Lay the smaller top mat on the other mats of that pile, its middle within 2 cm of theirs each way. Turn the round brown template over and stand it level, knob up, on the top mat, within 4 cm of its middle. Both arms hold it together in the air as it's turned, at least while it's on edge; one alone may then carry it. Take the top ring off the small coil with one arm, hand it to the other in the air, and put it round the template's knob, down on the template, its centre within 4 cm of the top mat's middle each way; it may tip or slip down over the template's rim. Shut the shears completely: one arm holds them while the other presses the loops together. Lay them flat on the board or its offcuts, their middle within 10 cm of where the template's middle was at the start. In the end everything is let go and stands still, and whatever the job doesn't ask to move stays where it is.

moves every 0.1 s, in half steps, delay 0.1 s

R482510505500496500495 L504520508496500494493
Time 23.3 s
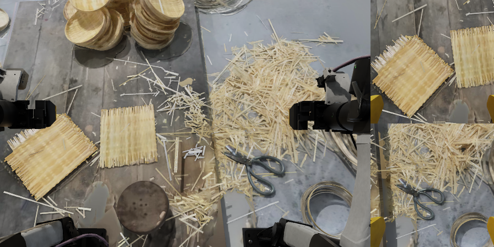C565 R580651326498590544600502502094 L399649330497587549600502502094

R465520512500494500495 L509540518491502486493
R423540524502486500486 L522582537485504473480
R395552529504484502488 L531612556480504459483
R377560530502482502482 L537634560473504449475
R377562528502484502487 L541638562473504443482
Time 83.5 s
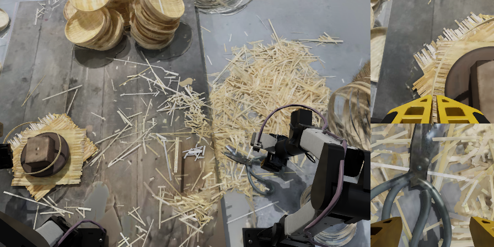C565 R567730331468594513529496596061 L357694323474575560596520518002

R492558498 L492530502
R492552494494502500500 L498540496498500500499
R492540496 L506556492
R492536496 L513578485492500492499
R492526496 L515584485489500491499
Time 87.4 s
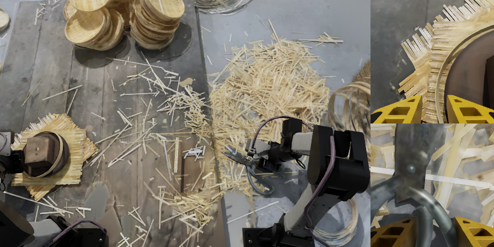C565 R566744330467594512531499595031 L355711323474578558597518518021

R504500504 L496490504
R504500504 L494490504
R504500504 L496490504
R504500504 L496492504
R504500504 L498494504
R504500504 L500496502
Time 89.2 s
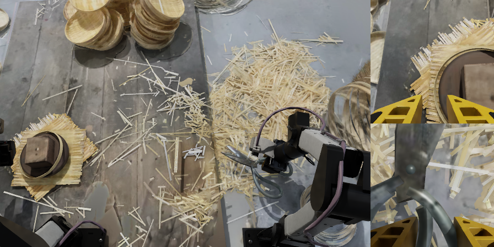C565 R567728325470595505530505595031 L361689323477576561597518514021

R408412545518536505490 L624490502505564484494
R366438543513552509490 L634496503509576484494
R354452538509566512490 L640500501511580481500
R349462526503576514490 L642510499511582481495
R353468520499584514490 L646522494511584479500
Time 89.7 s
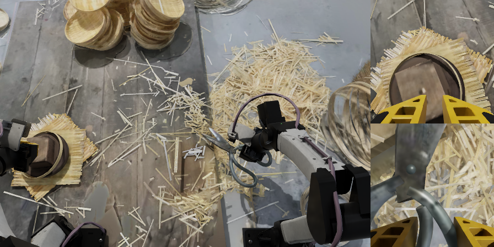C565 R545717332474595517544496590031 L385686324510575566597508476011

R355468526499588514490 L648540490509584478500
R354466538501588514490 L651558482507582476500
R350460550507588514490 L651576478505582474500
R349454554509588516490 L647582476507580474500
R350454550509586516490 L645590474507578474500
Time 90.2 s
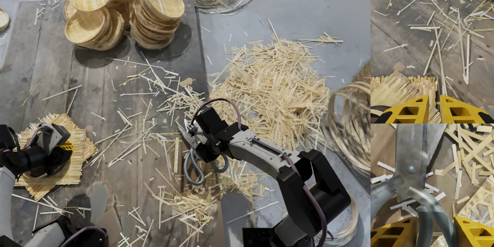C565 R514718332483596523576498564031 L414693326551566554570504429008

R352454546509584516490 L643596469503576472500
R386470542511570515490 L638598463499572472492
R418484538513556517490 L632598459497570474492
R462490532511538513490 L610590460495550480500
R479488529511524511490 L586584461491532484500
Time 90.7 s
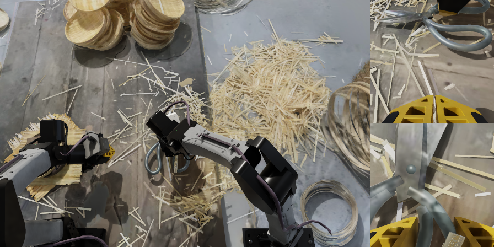C565 R491721335493596528595498532031 L442710327579555526527506404000

R479472527513514511490 L556566461485516489500
R477462525513508513490 L536556458478506491500
R481460521511506511490 L518540461478500493500
R479462519511504511490 L510530461478500495500
R481462519511504509490 L504524462480500497500
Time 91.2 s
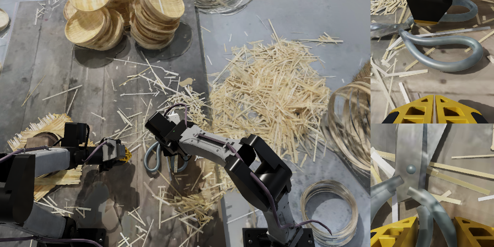C565 R491723336494595529597498525031 L451718327584551519517509402000

R481462519509504510490 L504522464482500497500
R481462517509502510490 L504522464482500497500
R485466515509502510490 L504522464484502497500
R490474509506500506490 L505518472488502497500
R494478506504500504490 L503510484492502498500
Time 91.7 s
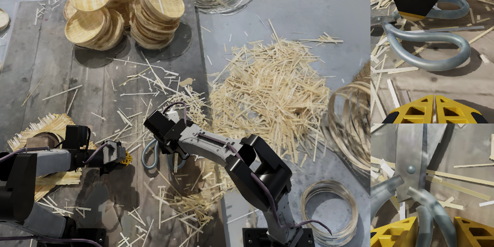C565 R489722337493594532597500524031 L452720324584552516517503402000

R494478504 L501504490
R496480502
R498484500
R500490500
hold
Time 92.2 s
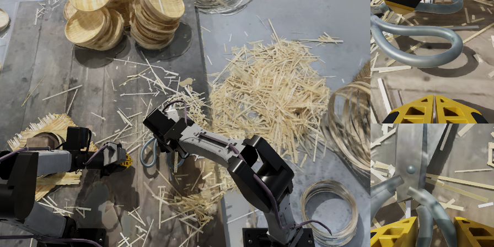C565 R489719338491594534597501524031 L452721322585551515517500401000

hold
hold
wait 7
L508498504
L518498507
L533496512
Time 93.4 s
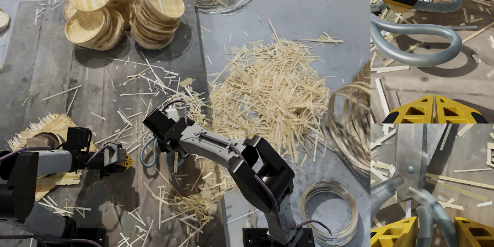C565 R489719338491594534597501524031 L453721322585551514516500401000

L539496514498498500500
L539500512494496502500
L535504510494494502500
L533504512494492502500
L533506512492492504500
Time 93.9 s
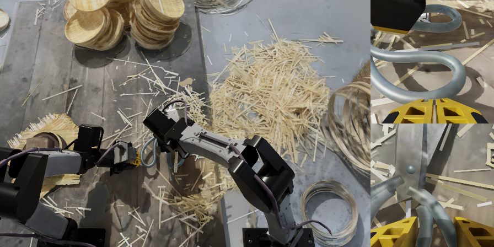C565 R489719338491594534597500523031 L462720323586549512512503401000

R498502498 L533504512494492504500
R496502496 L533502516496492504500
R496502496 L533498520498490502500
R496502496 L533498522500490502500
R496502496 L523498525500490502500
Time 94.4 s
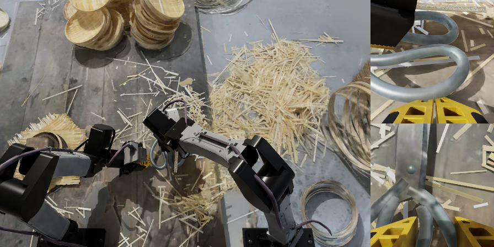C565 R489718339493593535597499523031 L469721322586550510511500401000

R496504496 L515498525500490504500
R492502494 L511496525502492504500
R492502494 L509492526506492502500
R490502495 L507492528508494502500
R490502495 L507492528508494502500
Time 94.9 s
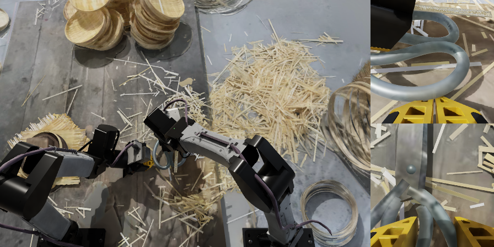C565 R490718339494593535597498523031 L471721322585551510513497401000

R490502493 L507490526508494502500
R490502493 L507490526508494502500
R490502493 L505490526508496502500
R490502493 L505490524508496502500
R490502493 L495490524508496502500
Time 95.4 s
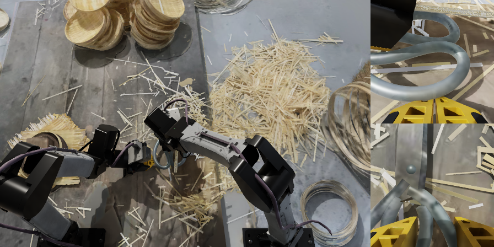C565 R490718339494593535597498523031 L471722323585551510514496401000

R490504493 L485490523508496502500
R490504493 L461476520508496502500
R494504494 L441458517510498499500
R505504488502496496490 L431420520516494499500
R517502487506496492490 L435390523522494497500
R511502451508484492490 L434380531520482499514
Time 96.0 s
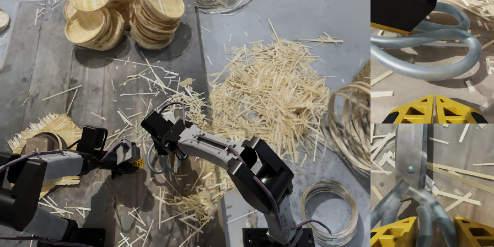C565 R485719335486594530596506527031 L460719320582556510520489403000

R506504414507472490490 L428386536516470505513
R502504388505462488490 L420398536507454510522
R500504386505458488490 L414406539501442516514
R504508390507458490490 L406412541493432520520
R506510394507458490490 L402416539487428523514
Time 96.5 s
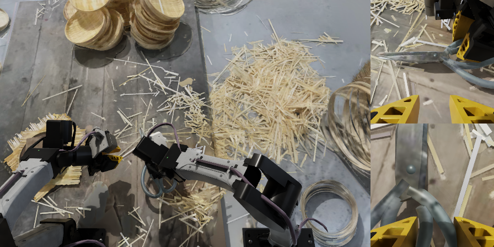C565 R478718315478594527588507548031 L445699323574561529543490410030

R506512394507458488490 L398418539485424523520
R504512394507460488490 L394418538485422523514
R505512398509460489490 L392418534487420523520
R505512402510462491490 L387416532487420525514
R515524435510472491490 L387416528485418525515
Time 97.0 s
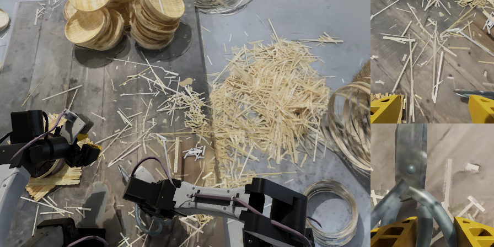C565 R472717289470594519569507572031 L427685327547575547579488439063

R522536469510482491490 L383414526485418525510
R532546500509492489490 L383420524485418525505
R535550514511498487490 L383424520485418525500
R533548516509500486490 L401438515489430521500
R535546514509500484490 L417448512493442518500
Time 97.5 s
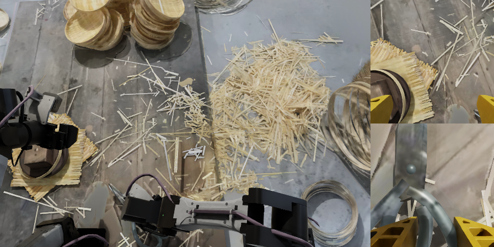C565 R469719281465592516560509579031 L408670330514586550598495481076

R537546514509500484490 L442468505497462514500
R537546514509500482490 L460476502501474510500
R539546516509502482490 L472482497502484508500
R539546516509502482490 L476482499504488506500
R539546516509502482490 L480484499504490506500
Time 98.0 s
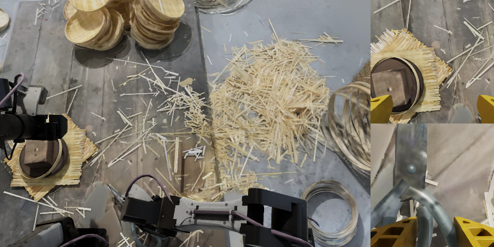C565 R469720280464592516560509580031 L402667330502588548600499497076

R535540516509502484490 L480482501504490506500
R523522517507502490490 L486484501504492504500
R511506513506502496490 L490490499502496502500
R505498510 L496496498
R502500506
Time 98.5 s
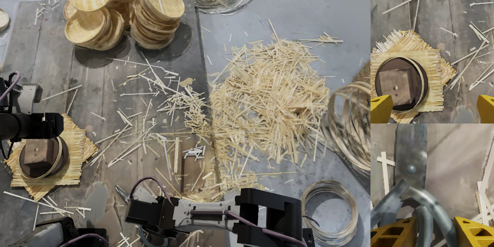C565 R473725282471594519560502580031 L400665330498587549600501502076

R502500504
hold
hold
R500500504500500500514
R498500508500500500514
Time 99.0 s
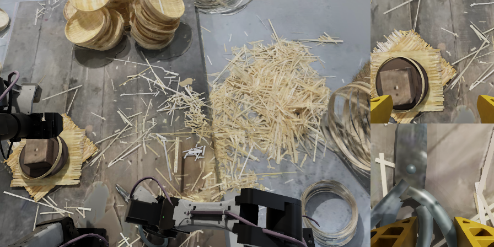C565 R473725282471594520560501580032 L399665330498587549600501502076

R498500508500500500511
R498500506
R496492504
R494486504
R492468506
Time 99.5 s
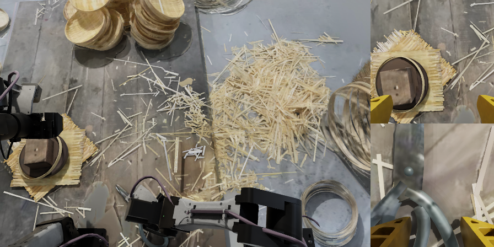C565 R474725283472594520560501580044 L399665330498587549600501502076

R484446509
R478414507500500506500
R480388505501500510500
R480368501503500514500
R484362497503500516500
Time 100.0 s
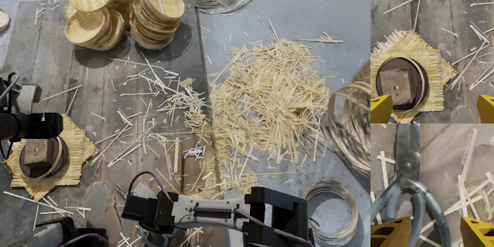C565 R475716283477595520560498580044 L399664330498587549600501502076

R484388497501500514500
R486414497501500512500
R488446497500500508500
R490466497500500506500
R490472499500500508500
